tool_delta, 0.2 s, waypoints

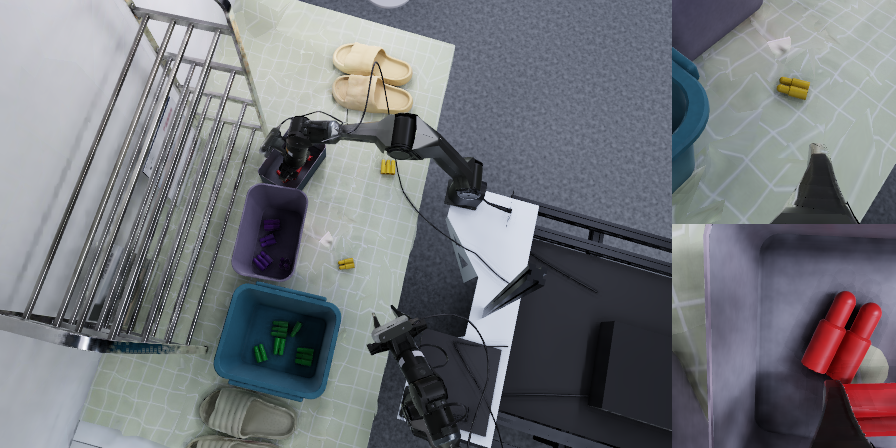R -121 1271 501, -13 99 -5, 47 10 88, 42. L 117 1131 79, -32 58 75, 90 -5 42, 43. Camera 1309, 0 97 26, 100 0 0

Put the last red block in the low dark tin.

R499501503499499500458 L500500500500500500499
